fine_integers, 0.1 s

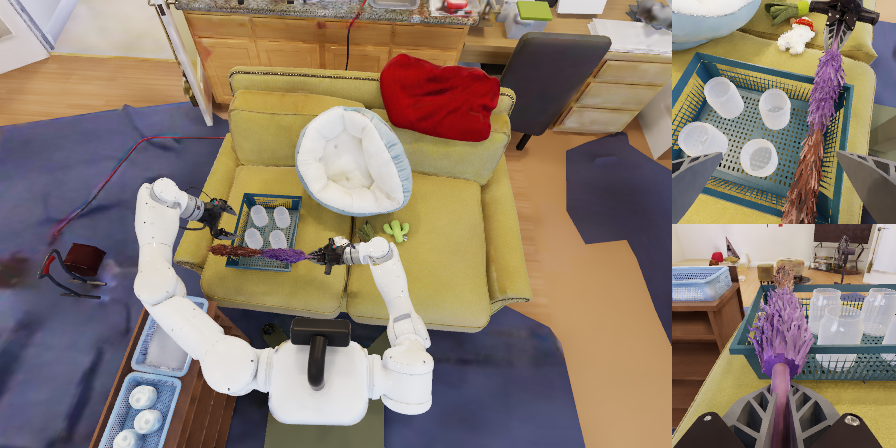R 464 95 100, 4 93 -38, 100 -4 1, 6. L 514 370 251, 13 -56 -82, -97 -23 0, 87. Camera -109 -45 1403, 49 3 -87, 6 -100 0
46429,9502,10049,-15211,-14690,-10294,580,51444,36983,25126,21067,-16680,6637,8686

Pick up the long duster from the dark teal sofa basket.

46443,8913,11513,-15212,-14668,-10295,0,51454,37007,25131,21066,-16683,6637,8686
